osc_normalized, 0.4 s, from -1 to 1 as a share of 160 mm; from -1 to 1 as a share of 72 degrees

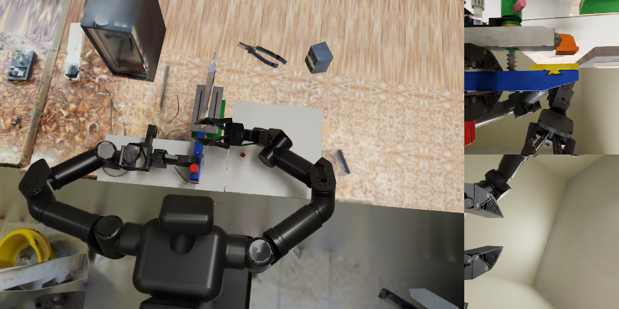R 369 16 319, -19 87 46, 93 2 36, 43. L 307 26 143, 4 -100 -2, 0 -2 100, 26. Camera -20 -146 1445, 28 3 -96, 13 -99 0

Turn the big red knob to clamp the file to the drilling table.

[-0.069, -0.001, 0.014, -0.047, -0.198, 0.102, 0.16, 0.000, 0.000, 0.000, 0.000, 0.000, 0.000, 1.00]
